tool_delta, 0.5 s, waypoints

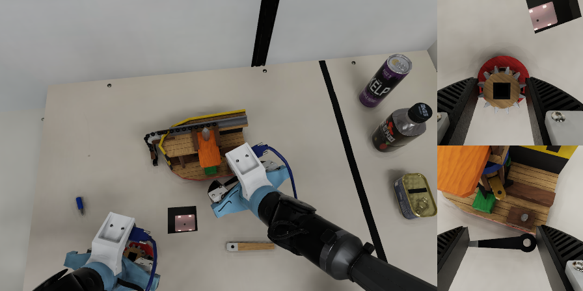R 34 641 193, -30 80 52, 87 1 49, 72. L -174 649 28, 7 96 27, 97 0 -25, 48. Camera 710, 0 92 39, 100 0 0

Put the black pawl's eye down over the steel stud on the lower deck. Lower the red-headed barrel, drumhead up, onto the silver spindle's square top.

R528500514501505499459 L500500500500499500456
